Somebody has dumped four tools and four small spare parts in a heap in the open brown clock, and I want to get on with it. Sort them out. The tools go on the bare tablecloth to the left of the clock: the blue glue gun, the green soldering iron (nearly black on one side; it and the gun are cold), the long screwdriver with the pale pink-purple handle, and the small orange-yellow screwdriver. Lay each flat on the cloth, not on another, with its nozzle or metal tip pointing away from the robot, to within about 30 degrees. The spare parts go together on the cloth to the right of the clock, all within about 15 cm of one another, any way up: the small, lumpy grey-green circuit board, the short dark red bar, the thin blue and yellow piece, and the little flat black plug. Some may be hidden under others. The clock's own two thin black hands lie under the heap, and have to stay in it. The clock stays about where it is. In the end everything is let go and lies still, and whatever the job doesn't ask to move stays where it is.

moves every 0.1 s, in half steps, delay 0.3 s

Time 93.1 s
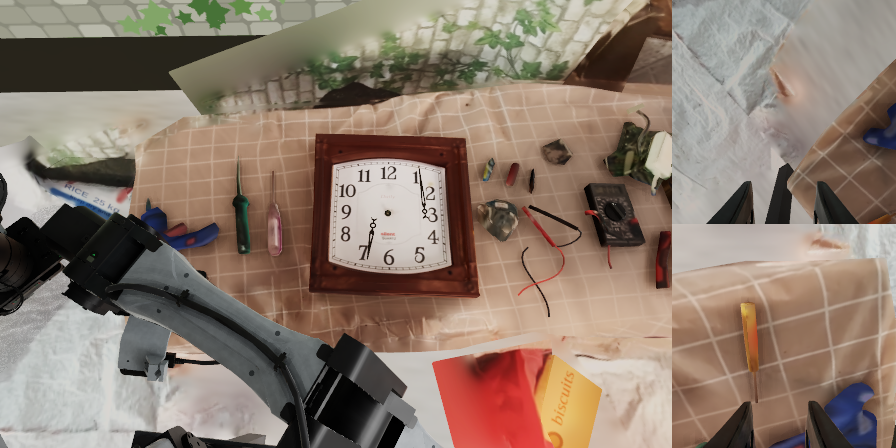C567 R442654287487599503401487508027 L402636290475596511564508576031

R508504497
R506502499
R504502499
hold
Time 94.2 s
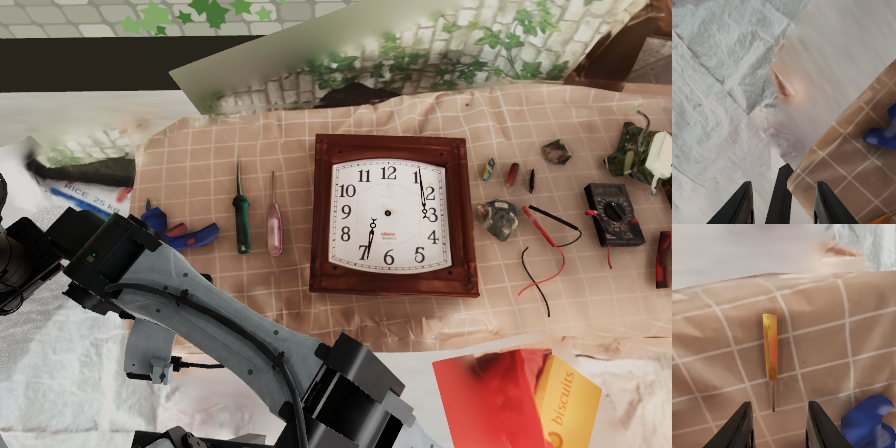C567 R444656285491600501401491508027 L402636290475596511564508576031

hold
hold
hold
hold
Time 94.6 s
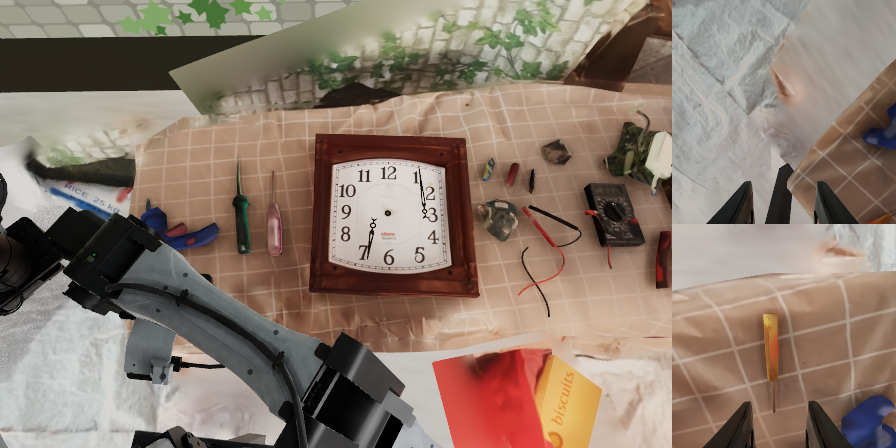C567 R444656285491600501401491508027 L402636290475596511564508576031

hold
hold
hold
hold
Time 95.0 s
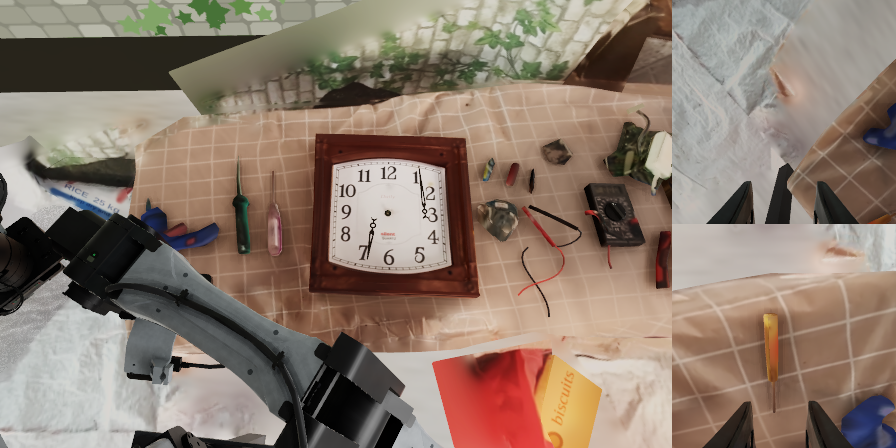C567 R444656285491600501401491508028 L402636290475596511564508576031

done
